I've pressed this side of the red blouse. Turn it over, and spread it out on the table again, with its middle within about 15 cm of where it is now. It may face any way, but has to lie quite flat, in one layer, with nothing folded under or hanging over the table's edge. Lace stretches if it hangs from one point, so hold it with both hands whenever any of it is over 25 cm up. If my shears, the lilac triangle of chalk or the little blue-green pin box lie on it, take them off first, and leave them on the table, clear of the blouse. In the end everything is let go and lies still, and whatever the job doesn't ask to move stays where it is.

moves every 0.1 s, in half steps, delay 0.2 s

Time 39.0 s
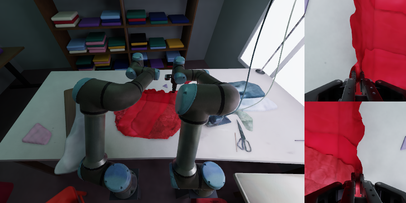C549 R544694447501600507515493599009 L473694458501600508484508402009

R488484516500494500490 L487482500502494499491
R486478517502492499490 L484476501502492499491
R486478517502494499490 L484476501502494499491
R486478517502494499490 L484478503502494499491
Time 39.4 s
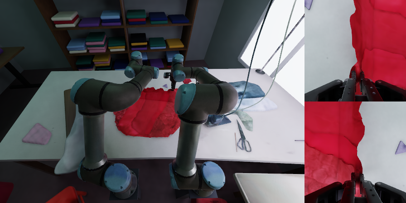C549 R542691450501600509512491599009 L470691459501600509487509401009

R485476519502494499490 L484476503502494499491
R486480517502494499490 L484476503502492499491
R489486512 L487482500
R494482508502498499490 L494480502504498501491
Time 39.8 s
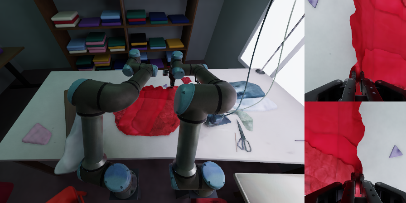C549 R539687453500599510509490599009 L468687459501600510490510401009

R497476505504500499490 L499476503
R500470506506500498490 L500468506506500500491
R502466506506500498490 L499470504506500500491
R500466506506500500490 L500468506508500499491
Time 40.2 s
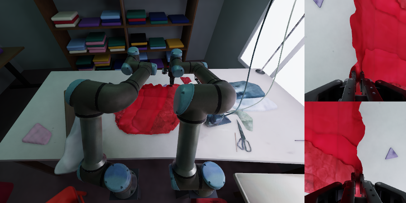C549 R538683455501599512507488599009 L467683460501599512492512401009

R500464506506500500490 L499470504506500500491
R500466506508500499490 L500470506506500500491
R502470506506500498490 L502472506
R501482504 L501484504
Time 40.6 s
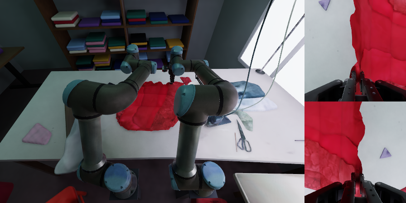C549 R538677456501599516507484598009 L467676461501599517492517402009

R500494500 L500494500
hold
hold
hold
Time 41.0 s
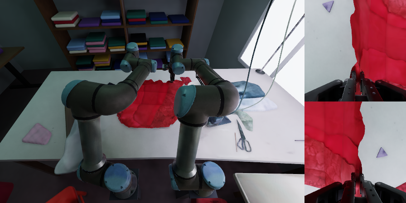C549 R539674456501598518507482598009 L467674462501598518492518402009

hold
R501488502504500501491 L501492502503500501491
R501476504 L501480504504500501491
R502466506506500500490 L500470506506500500491
R502466506506500500490 L500468506506500498491
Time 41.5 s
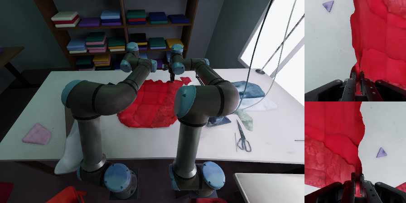C549 R538673457501598519507481598009 L467673462501598519492519402009

R502466506508500499490 L501466508508500499491
R502466508508500499490 L501466508508500499491
R502466508 L501468508506500500491
R502468508506500498491 L500472506504500499491
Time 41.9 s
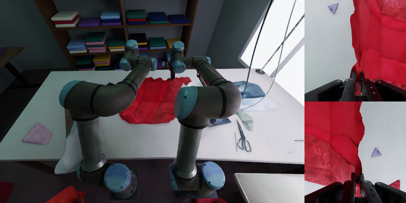C549 R539668457501597523507477597009 L467667463501597523492523403009

R502468506 L500470506506500500491
R502468506506500498491 L499468504506500500491
R502466506506500500491 L500466506506498500491
R502466506506500500491 L500466506
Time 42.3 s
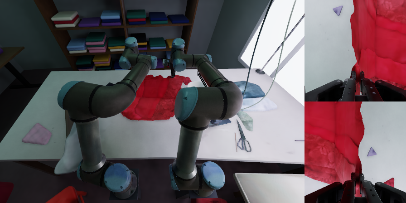C549 R539661459502597526507474596009 L467661464502596527492527404009

R502466506 L500466506506500498491
R502466508504500499490 L500466506
R502466506506500500491 L500466506506500500491
R502468506506500500491 L500470506504498501491
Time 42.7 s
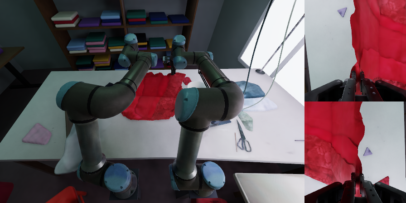C549 R539655460502596529507471595009 L467656465502596529492529405009

R502468506 L500470506506498500491
R502468508504500499491 L500468506
R504466507 L500466506506500498491
R504466505506500498491 L500468506
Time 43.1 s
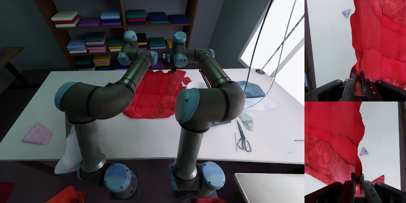C549 R539650461502595532507468595009 L467650466502595532493532406009

R502464506 L500468506506500498491
R502466506506500498491 L500466506
R502466506 L498470507504500499491
R502470506506500498491 L498468507504500499491
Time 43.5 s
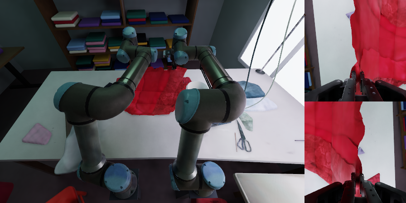C549 R539643462503594535507465594009 L468644467503594535493535407009

R501476504 L499480504
R501478504 L499480503504500499491
R501474504502500499491 L499474504
R502466506504500499491 L498468507506500498491
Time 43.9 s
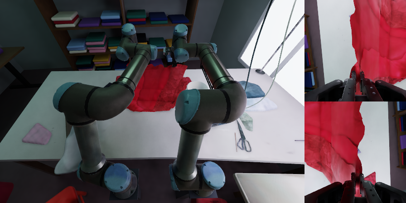C549 R539639462503593537506463593009 L468641468503593536493536407009

R502470506 L498468507
R502468506504500499490 L500474506504500499491
R502466506504500499490 L500466506
R502468506506500498490 L500470506504500499491
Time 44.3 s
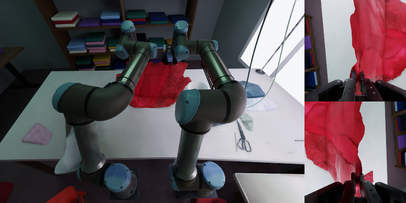C549 R539633463504592539506461592009 L468634468504592539493539408009

R500466506 L500470506
R499474504 L499482504504500499491
R499474504502500499490 L499476504
R501476504502500499490 L499476504504500499491
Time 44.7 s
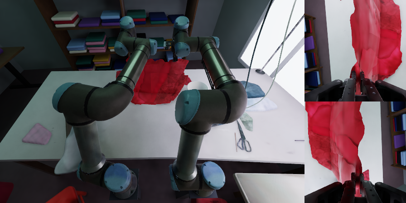C549 R539628464505591541506459591009 L468630469504591541493541409009

R500470506504500499490 L500468506
R500470506 L500472506504500499491
R501470508503500497490 L500470506
R501470508 L500474506504500499491
